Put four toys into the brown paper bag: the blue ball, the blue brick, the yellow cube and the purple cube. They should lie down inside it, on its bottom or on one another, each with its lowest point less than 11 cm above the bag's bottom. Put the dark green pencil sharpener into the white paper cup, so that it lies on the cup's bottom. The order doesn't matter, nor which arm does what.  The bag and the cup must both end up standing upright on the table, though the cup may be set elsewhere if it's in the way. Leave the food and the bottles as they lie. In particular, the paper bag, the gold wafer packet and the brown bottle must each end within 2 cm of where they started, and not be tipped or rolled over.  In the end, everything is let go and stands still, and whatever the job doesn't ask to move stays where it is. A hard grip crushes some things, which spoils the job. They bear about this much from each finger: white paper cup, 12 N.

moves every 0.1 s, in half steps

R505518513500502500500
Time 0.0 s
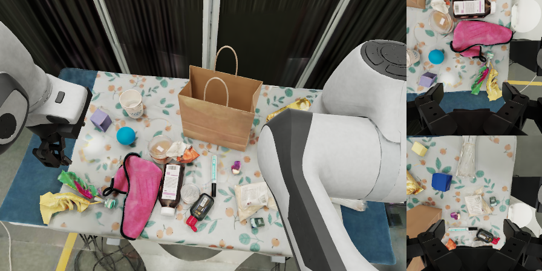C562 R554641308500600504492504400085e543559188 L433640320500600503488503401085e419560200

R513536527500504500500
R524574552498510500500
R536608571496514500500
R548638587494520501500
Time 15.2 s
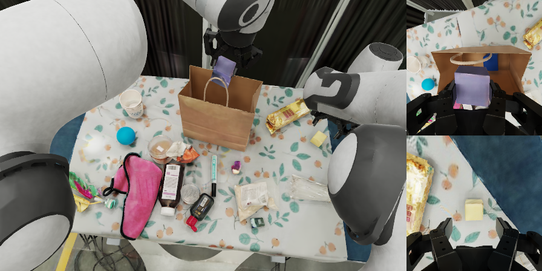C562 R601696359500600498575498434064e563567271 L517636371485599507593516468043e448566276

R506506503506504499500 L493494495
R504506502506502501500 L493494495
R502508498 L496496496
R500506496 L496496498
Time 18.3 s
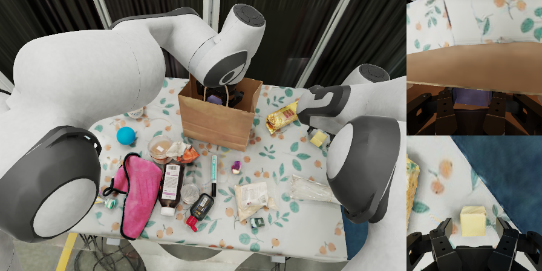C562 R601711358500600501575501433064e566573276 L511680372482598503593518467043e450572284

R505504512 L489566507506498497490
R505502512 L491546507506498497490
R505504512500500500460 L493524507506498497514
R505504512500500500460 L495512507508498497511
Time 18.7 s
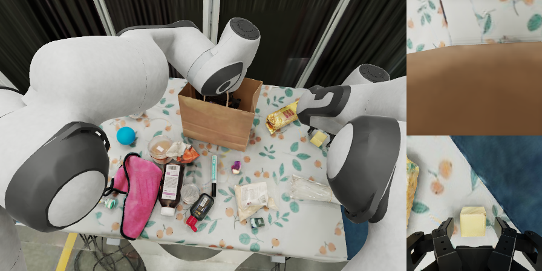C562 R602711358500600501575501433055e566573276 L510687372482598503593518468046e451575287

R503504512500500500460 L497504506508500497511
R503504512500500500460 L496504504508500497506
R503504512500500500460 L498480502506500497500
R505504512500500500469 L502458500506498497500
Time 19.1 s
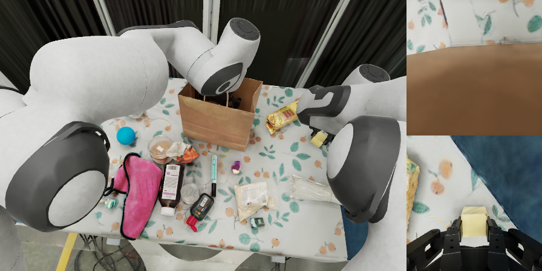C562 R601711358500600501575501433031e566573276 L510687372482598503593518468054e451574286

R505480512500500498469 L506416497506498497500
R505458512498500498469 L512380495
R495414511498498500490 L513354489
R482372504 L516342482
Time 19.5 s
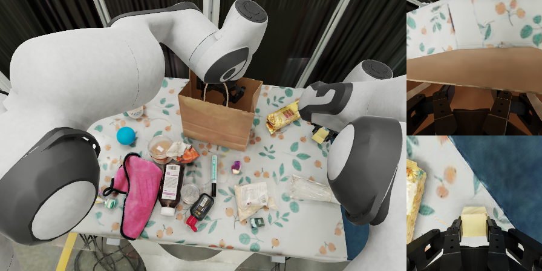C562 R602706361500600502575502433031e565571274 L512672374482598506593519469054e450571283

R462338500496492502490 L516344480
R443320496496488504490 L516350478
R429318492496484504490 L514366480
R418324489497482506490 L512378483496502496500
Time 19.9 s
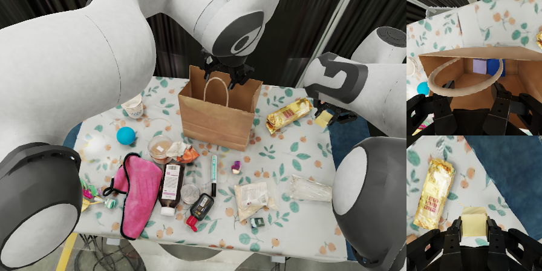C562 R595682363497600504578504438031e560563264 L514650372482598507593520470054e448567277

R412334487497480506490 L489404487496504496500
R406342490499478508490 L465424490496504496500
R394352491499476508490 L417450493495502494500
R385360494499476508490 L375466493495502492500
